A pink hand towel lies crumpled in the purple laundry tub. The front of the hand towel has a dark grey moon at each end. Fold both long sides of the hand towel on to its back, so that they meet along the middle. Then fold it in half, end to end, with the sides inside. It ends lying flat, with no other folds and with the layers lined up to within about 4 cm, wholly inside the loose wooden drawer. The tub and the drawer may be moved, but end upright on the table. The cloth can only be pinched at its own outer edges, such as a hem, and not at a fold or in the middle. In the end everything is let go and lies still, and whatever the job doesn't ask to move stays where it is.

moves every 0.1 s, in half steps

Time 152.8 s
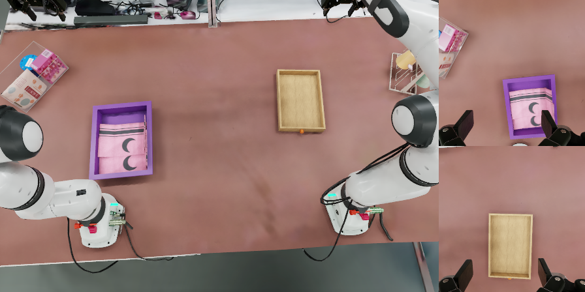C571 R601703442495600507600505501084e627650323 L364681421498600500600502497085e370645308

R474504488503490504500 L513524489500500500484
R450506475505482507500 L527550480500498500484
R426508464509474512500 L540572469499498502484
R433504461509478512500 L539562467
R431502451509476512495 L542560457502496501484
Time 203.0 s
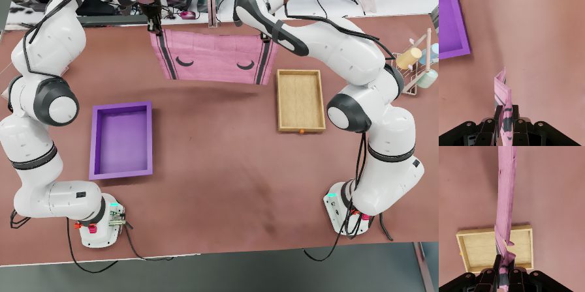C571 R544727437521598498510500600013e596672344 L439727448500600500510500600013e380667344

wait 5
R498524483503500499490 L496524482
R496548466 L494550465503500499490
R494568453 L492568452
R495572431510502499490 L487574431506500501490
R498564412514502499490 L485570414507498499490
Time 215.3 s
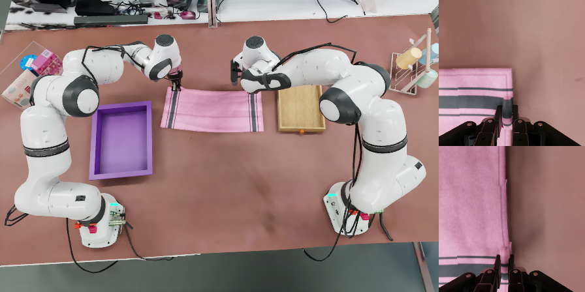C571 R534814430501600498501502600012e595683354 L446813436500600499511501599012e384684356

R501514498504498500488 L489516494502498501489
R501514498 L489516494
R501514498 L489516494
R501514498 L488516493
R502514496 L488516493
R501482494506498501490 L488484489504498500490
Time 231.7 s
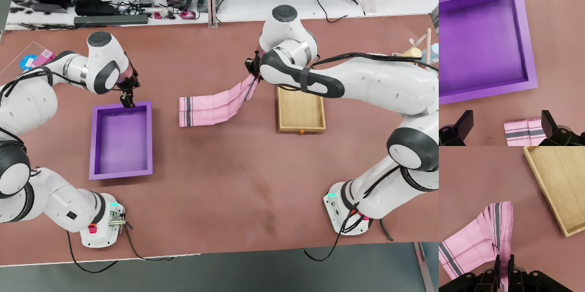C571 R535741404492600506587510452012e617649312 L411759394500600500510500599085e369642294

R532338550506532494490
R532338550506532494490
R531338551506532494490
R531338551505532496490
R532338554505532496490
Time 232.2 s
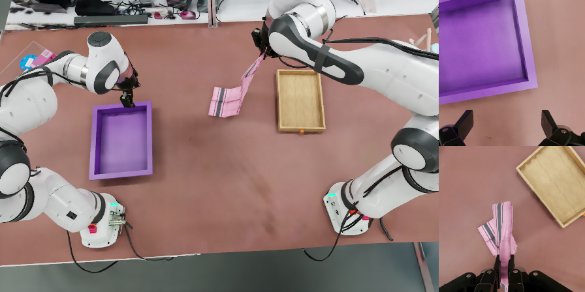C571 R537712410492599509575512435012e619648312 L411759394500600500510500599085e369642294

R538342560506534494490
R541348566506536494490
R552360579507538495490
R561372588507540495490
R576394594505542496490
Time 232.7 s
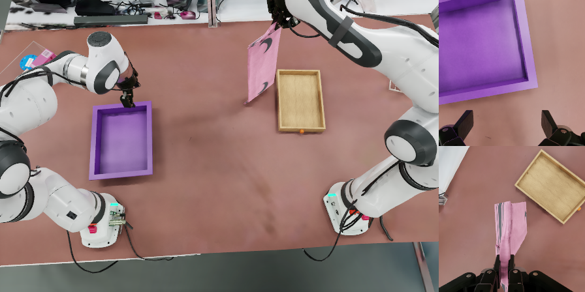C571 R544685420492599514558516420012e618649316 L411759394500600500510500599085e369642294

R585410595505544496490
R588434589505542496490
R586450581505538496490
R576464565505532496490
R576472560502530496490
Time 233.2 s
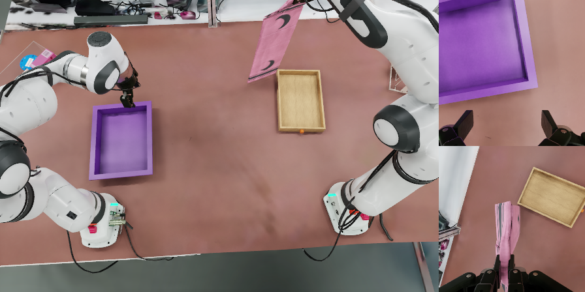C571 R557675433494598518539519410012e616652323 L411759394500600500510500599085e369642294

R582478559502530496490
R579480552502526496490
R582482554502526496490
R584484555503528499490
R578484549503526499490
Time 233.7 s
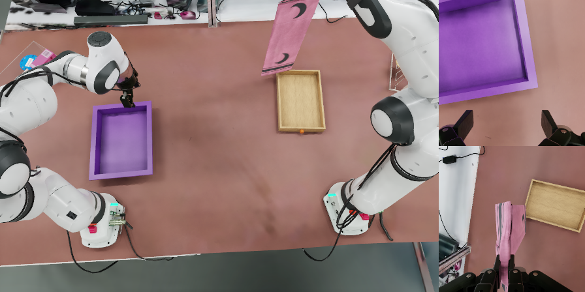C571 R570673443496598521524521405012e616653327 L411759394500600500510500599085e369642294

R579488552503528499490
R579490555502530501490
R571492553502530501490
R567502553502524501490
R557510545502518501490
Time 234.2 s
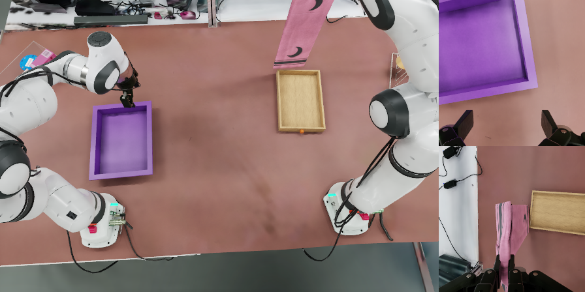C571 R584673451500597523507523403012e618655331 L411759394500600500510500599085e369642294

R549512540501514503490
R532506529503510504490
R526508523503508504490
R522510519503506504490
R522514514501506503490
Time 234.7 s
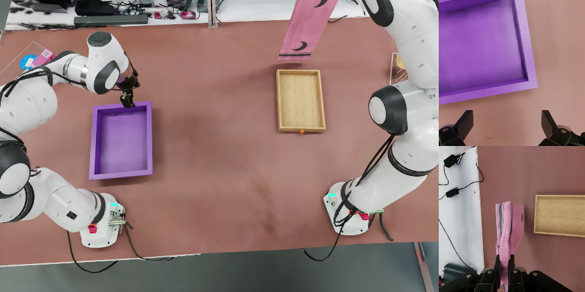C571 R590677457502597524501524403012e618656333 L411759394500600500510500599085e369642294

R521514512501506503490
R522512510500506504490
R521510507500506504490
R521510507500504504490
R521508507501504503490
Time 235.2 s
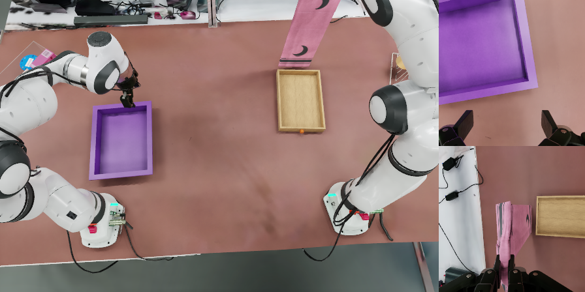C571 R592680459502597524499524403012e619656334 L411759394500600500510500599085e369642294

R517504502
R513500501
R511496497
R511494497
R511494497
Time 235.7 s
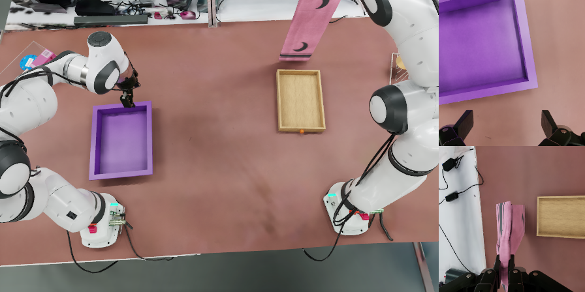C571 R593681460502597524499524403012e619656334 L411759394500600500510500599085e369642294

R511494497
R509494496
R506494494
R501496494
R500498496
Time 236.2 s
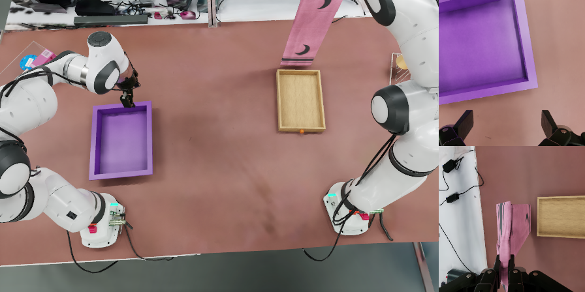C571 R595680460501597524497524403012e620655333 L411759394500600500510500599085e369642294

hold
hold
hold
hold
hold
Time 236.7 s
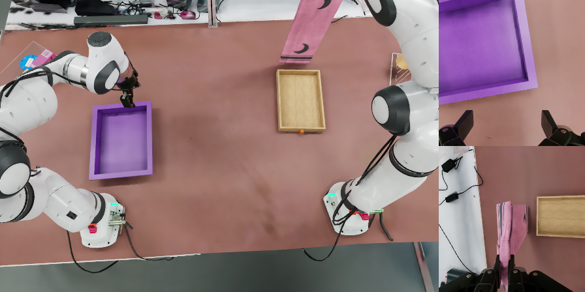C571 R595680459501597524497524403012e620655333 L411759394500600500510500599085e369642294

hold
hold
hold
hold
hold
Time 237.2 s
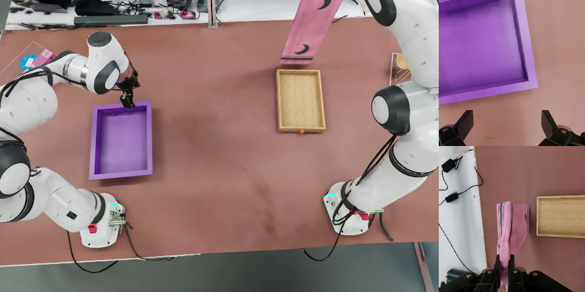C571 R595680459501597524497524403012e620655333 L411759394500600500510500599085e369642294

hold
hold
hold
hold
hold
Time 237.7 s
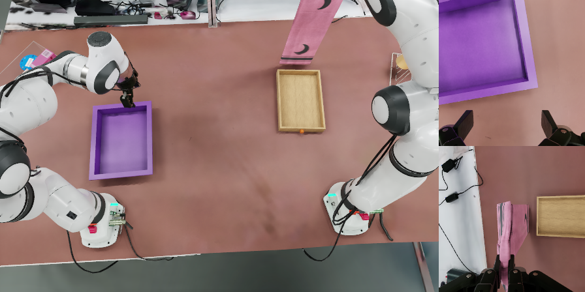C571 R595680459501597524497524403012e620655333 L411759394500600500510500599085e369642294

hold
hold
hold
hold
hold
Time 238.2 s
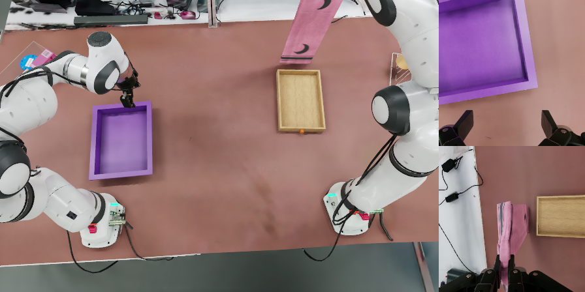C571 R595680459501597524497524403012e620655333 L411759394500600500510500599085e369642294

hold
hold
hold
hold
hold
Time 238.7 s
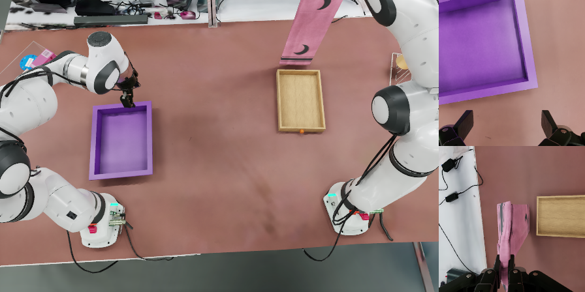C571 R595680459501597524497524403012e620655333 L411759394500600500510500599085e369642294

hold
hold
hold
hold
hold
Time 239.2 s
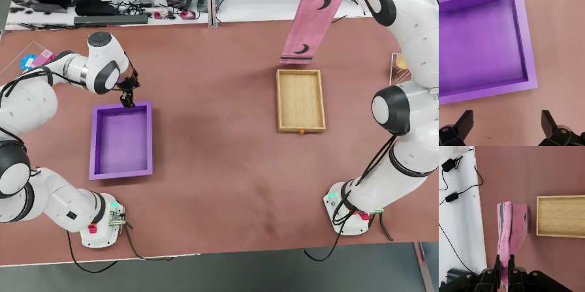C571 R595680459501597524497524403012e620655333 L411759394500600500510500599085e369642294

hold
hold
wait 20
R501508473497500501490
R502514446
R504522422495500502490
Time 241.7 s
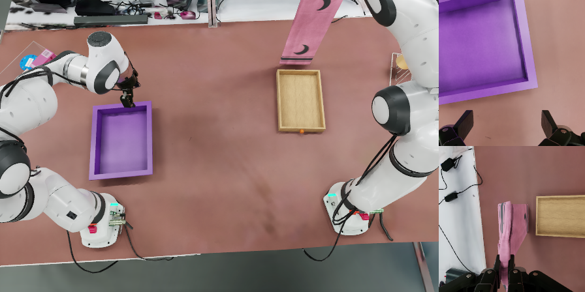C571 R594681458501597523498523403012e620655331 L411759394500600500510500599085e369642294

R506524401493502501490
R509526388494502499490
R511528385
R511532385496504498490
R512536386496504498490
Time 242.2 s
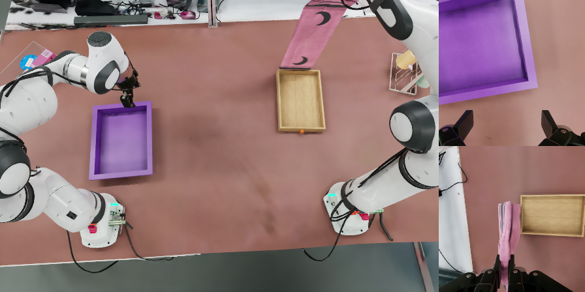C571 R594683445499598519499519402012e625649320 L411759394500600500510500599085e369642294

R513542389496504495490
R515548394497504496490
R511560401497504496490
R511568406497504496490
R511576413496504495490
